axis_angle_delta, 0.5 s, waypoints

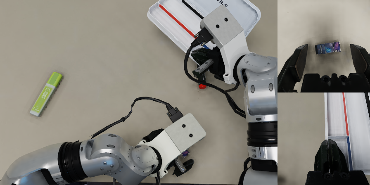R 422 -155 130, 56 57 -61, 71 -71 -1, 1. L 248 -135 35, 41 -54 -74, -79 -61 1, 67. Camera 97 -57 670, 39 3 -92, 7 -100 0

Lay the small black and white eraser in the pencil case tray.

right position: 0.0 0.0 0.0; gripper: 0.0
left position: 0.2 -0.1 -1.6; rotation: 0.52 -0.47 0.71 0.4; gripper: 6.7
